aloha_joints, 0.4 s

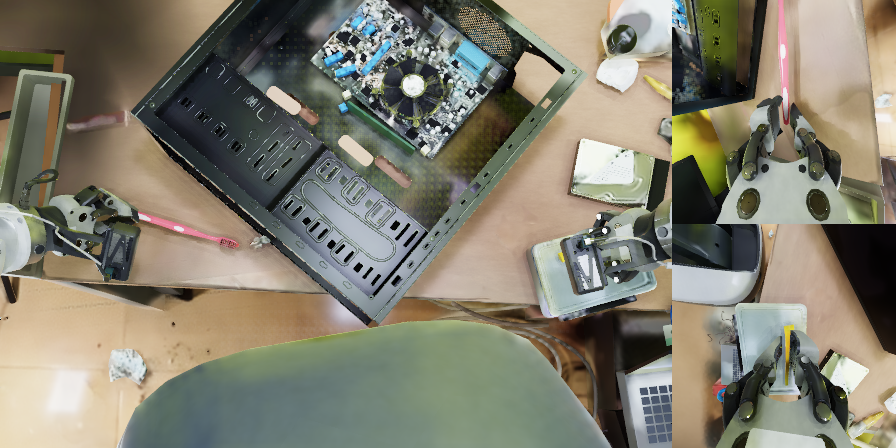R joints -53 -17 22 -84 -93 -49 -19, 287 -346 64, -2 51 -86, 99 10 4, 9. L joints 51 -49 -33 -56 135 -22 43, 430 254 36, 23 -62 -75, -75 38 -54, 9. Camera 184 -6 1103, 18 -2 -98, -13 -99 0
[0.894, -0.848, -0.581, -0.980, 2.357, -0.378, 0.744, 0.08, -0.926, -0.294, 0.392, -1.469, -1.618, -0.852, -0.331, 0.07]

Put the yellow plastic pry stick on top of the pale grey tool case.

[0.915, -0.820, -0.593, -1.014, 2.345, -0.372, 0.731, 0.00, -0.850, -0.286, 0.297, -1.470, -1.590, -0.830, -0.328, 0.02]
